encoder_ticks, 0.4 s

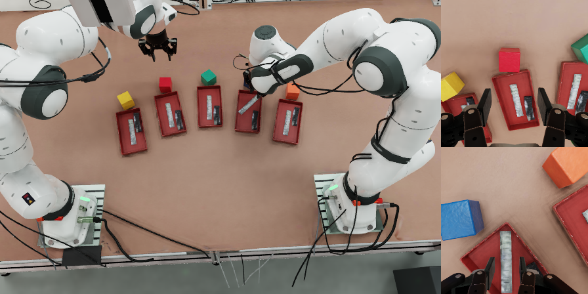R joints 24 17 13 -131 -9 147 91, 425 -204 71, 0 -1 -100, -75 -66 1, 36. L joints -48 20 15 -105 -6 124 -29, 521 164 198, 0 0 -100, -2 -100 0, 58. Camera -308 -25 1214, 40 -2 -92, -5 -100 0
2319,2239,2193,558,1950,3715,3089,36,1504,2276,2222,853,1978,3459,1714,58

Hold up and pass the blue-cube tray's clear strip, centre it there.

2310,2247,2203,569,1956,3707,3081,36,1504,2276,2222,853,1978,3459,1714,58
